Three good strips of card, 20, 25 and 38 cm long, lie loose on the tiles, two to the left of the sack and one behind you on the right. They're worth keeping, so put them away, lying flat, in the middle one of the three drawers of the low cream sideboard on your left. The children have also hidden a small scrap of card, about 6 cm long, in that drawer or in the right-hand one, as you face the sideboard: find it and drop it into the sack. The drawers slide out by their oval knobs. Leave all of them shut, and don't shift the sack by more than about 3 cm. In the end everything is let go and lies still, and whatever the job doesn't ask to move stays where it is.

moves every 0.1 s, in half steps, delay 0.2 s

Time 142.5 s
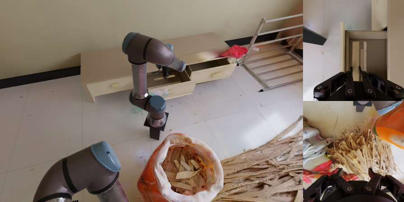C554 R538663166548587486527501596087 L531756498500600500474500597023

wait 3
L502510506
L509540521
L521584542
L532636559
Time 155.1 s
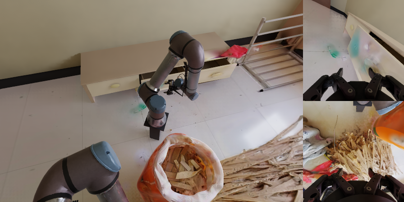C554 R538663166548587486527501596087 L531794498431563536512461591087

L485500548
L485500548
L485500548
L487500544
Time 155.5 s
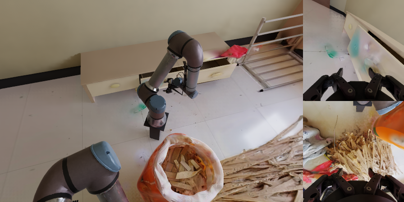C554 R538663166548587486527501596087 L529794504431563536512461591087

L486500543
L487500541
L487500541
L488498539
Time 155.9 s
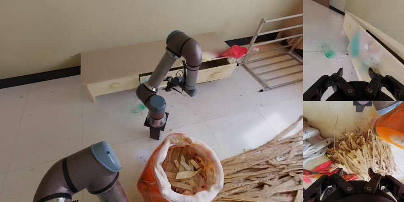C554 R538663166548587486527501596087 L528794509431563536512461591087

L489498537
L489498534
L490500532
L492500528
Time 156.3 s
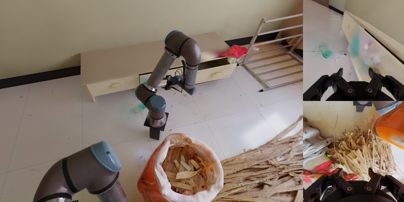C554 R538663166548587486527501596087 L527794514431563536512461591087

L492500525
L492500522
L494500521
L494500518
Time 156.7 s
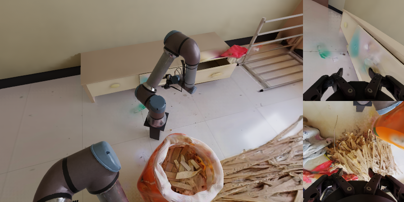C554 R538663166548587486527501596087 L526794517431563536512461591087

L494500518
L494500515
L496500514
L494498512
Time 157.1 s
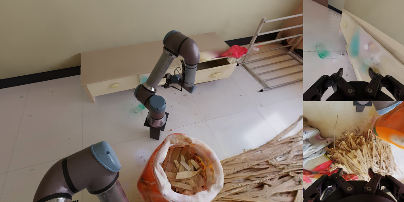C554 R538663166548587486527501596087 L525794519431563536512461591087

L496498511
L496498511
L496500511
L495500509
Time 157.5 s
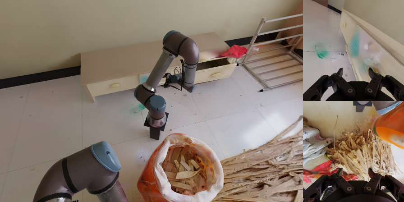C554 R538663166548587486527501596087 L525794521431563536512461591087

L495500509
L496500508
L496500508
L496500508
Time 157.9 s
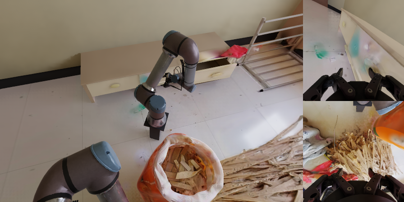C554 R538663166548587486527501596087 L524794522431563536512461591087

L496500508
L496500508
L496500508
L498498507
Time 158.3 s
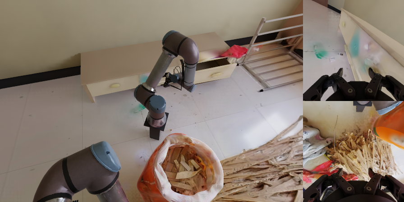C554 R538663166548587486527501596087 L524794523431563536512461591087

L497498505
L498498504
hold
hold
